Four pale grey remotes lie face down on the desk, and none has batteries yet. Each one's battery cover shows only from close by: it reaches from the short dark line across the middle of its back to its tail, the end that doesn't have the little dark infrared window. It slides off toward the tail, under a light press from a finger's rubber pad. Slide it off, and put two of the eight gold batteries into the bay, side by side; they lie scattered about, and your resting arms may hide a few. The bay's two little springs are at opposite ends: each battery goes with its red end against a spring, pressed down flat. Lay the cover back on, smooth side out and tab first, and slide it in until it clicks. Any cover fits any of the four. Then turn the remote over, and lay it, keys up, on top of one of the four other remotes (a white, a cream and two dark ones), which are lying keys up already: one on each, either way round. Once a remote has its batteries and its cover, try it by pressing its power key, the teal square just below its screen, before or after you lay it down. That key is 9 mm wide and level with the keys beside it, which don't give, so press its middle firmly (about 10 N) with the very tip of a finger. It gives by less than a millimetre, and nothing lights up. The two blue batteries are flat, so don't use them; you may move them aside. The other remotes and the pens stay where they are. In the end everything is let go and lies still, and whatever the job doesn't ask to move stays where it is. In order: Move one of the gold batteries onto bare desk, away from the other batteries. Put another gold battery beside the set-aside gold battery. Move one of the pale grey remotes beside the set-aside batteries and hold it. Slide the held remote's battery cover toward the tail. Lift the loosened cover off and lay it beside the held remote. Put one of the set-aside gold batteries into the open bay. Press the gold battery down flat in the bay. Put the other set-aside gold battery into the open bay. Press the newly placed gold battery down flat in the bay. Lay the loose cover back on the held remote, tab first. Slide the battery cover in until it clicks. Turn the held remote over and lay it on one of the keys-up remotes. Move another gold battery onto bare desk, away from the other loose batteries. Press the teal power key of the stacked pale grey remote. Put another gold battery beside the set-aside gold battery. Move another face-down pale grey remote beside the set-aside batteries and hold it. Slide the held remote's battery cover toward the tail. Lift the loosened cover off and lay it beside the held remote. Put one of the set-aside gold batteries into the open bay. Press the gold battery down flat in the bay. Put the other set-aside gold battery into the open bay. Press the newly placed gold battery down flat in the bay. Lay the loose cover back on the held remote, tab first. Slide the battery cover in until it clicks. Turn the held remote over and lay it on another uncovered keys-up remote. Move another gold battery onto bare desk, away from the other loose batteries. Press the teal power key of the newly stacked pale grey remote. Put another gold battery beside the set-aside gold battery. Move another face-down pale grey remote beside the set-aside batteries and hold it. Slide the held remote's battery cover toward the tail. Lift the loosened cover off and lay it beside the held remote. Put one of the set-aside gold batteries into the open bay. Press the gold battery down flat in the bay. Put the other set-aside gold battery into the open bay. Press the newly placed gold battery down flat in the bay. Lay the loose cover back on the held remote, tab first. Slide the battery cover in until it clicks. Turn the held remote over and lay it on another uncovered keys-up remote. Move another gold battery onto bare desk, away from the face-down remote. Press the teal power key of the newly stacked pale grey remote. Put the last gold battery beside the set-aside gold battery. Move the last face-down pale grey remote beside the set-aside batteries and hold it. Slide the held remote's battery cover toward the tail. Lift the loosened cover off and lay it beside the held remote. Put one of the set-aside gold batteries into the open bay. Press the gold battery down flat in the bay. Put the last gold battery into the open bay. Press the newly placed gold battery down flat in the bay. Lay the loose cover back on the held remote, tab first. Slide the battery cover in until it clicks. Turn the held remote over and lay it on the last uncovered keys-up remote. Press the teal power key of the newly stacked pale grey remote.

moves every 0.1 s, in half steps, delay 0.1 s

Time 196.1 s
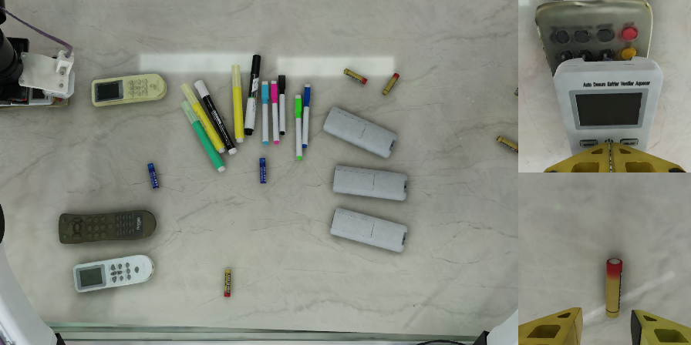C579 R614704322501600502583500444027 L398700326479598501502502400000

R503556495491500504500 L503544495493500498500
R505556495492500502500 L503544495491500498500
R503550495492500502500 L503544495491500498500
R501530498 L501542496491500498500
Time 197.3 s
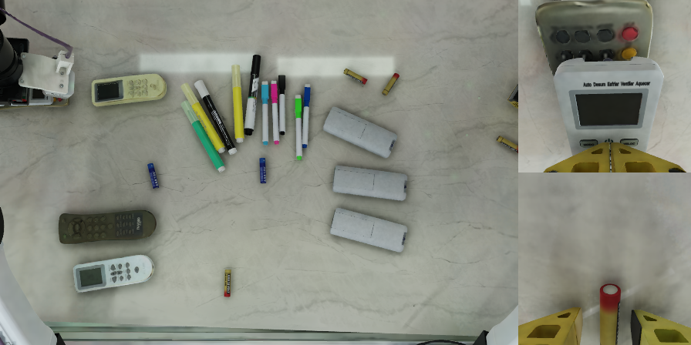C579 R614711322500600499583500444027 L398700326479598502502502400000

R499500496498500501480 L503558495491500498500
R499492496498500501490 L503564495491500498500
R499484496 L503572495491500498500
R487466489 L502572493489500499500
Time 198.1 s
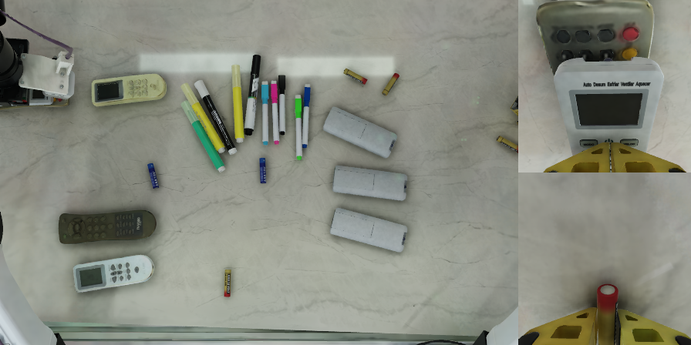C579 R611711317499600495584499445009 L398700326479598503502504400000

R366412438512480497500 L502570493487500497500
R356424432514482496500 L502570493487500497500
R355438428514484498500 L502570493487500497500
R355446428514486498500 L502570493487500499500
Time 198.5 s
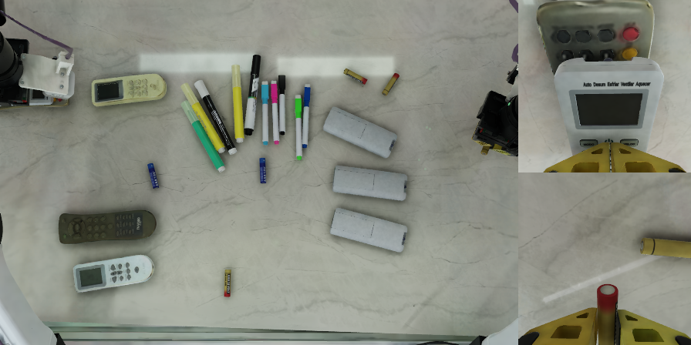C579 R589702302499600492591498458009 L398700326479598503502504400000

R355452428515488500500 L502570493487500499500
R353458429513488501500 L502570493487500497500
R354462424513490501500 L502570493487500497500
R353470420511492501500 L502570493487500497500
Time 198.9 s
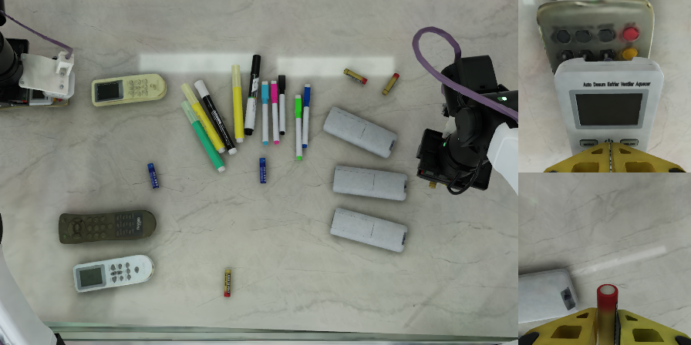C579 R565698288501600493596497472009 L398700326479598503502504400000

R352474416511494503500 L502570493487500499500
R354478416511494503500 L502570493487500499500
R354482416512496505500 L502570493487500497500
R354486416510496506500 L502570493487500497500
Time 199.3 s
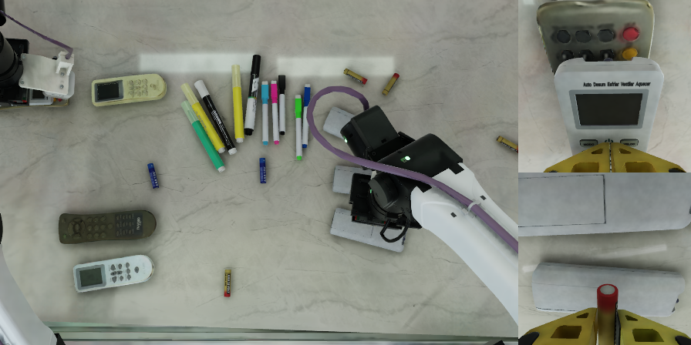C579 R541698273503600494599496486009 L398700326479598503502504400000

R354490416510498506500 L502570493487500497500
R354500416508498506500 L502570493487500499500
R347506422505498505500 L502570493487500499500
R352510431506498507500 L502570493487500497500
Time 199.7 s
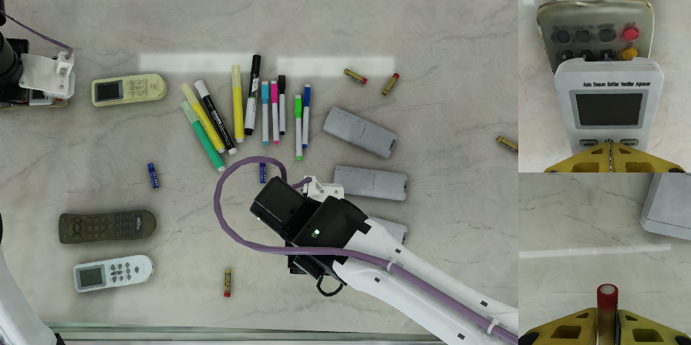C579 R519700256505600496600495497010 L398700326479598503502504400000

R358508438506498509500 L502570493487500497500
R387508453506502509500 L502570493487500497500
R411506467506504509500 L502570493487500497500
R441504488504506507500 L502570493487500499500
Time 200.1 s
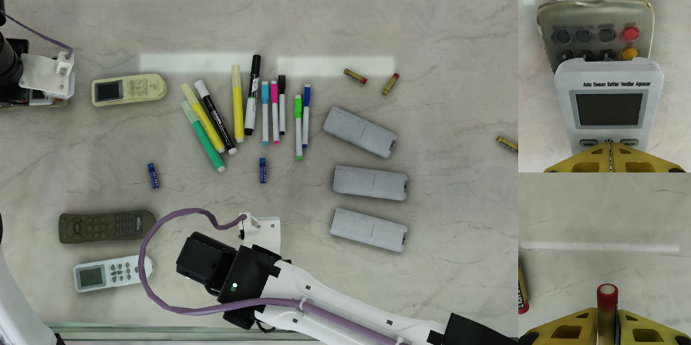C579 R501704246505600497600495504010 L398700326479598503502504400000

R458504498504508507500 L502570493487500499500
R462506506504506507500 L502570493487500497500
R462510506504506507500 L502570493487500497500
R462512506504504507500 L502570493487500497500
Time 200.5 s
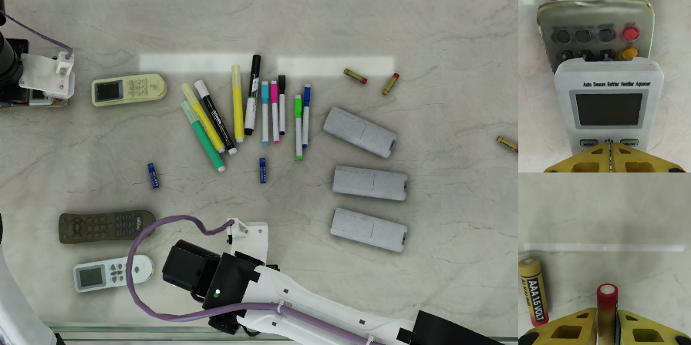C579 R496709245505600497600495503010 L398700326479598503502504400000

R462512506504504507500 L502570493487500499500
R464504505504504507500 L502570493487500499500
R468502504504504507500 L502570493487500497500
R472502503504504507500 L502570493487500497500
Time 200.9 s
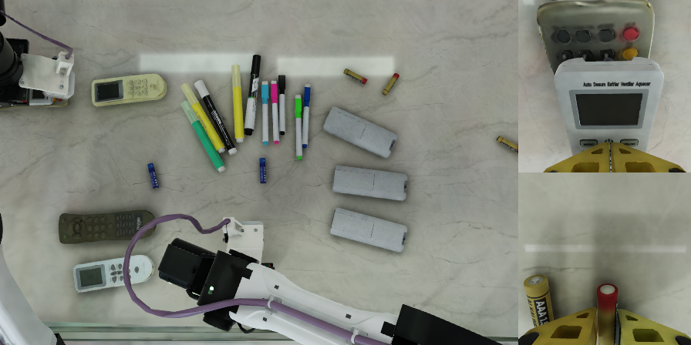C579 R494711246504600497600496503010 L398700326479598503502504400000

R474502503504504507500 L502570493487500497500
R474502503504504507500 L502570493487500499500
R474502503504504507500 L502570493487500499500
R473502501503504505500 L502570493487500497500
R478502502503502505500 L502570493487500497500
